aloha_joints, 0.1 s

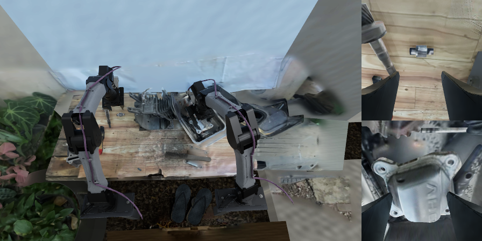R joints 21 122 94 -51 -1 -3, 389 -151 28, 18 8 -98, 40 -91 0, 75. L joints 0 124 109 -57 -2 -4, 463 300 86, 32 3 -95, 7 -100 -1, 58. Camera -122 -17 925, 50 -2 -86, -4 -100 0
[-0.005, 2.162, 1.904, -0.991, -0.028, -0.066, 0.67, 0.365, 2.130, 1.639, -0.884, -0.010, -0.051, 0.86]

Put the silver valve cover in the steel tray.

[-0.005, 2.162, 1.904, -0.991, -0.028, -0.066, 0.68, 0.375, 2.066, 1.723, -1.006, 0.005, -0.042, 0.87]
